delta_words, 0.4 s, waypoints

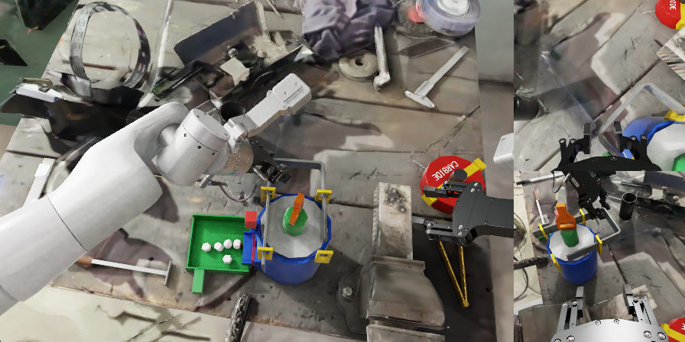R 247 607 258, -73 57 37, 46 0 89, 48. L 30 707 388, 43 82 38, 66 0 -75, 28. Camera 879, 0 89 46, 100 0 0

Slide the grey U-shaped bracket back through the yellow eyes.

R right 0 tipaway 0 close 1 L right 1 down 2 cw 4 open 3
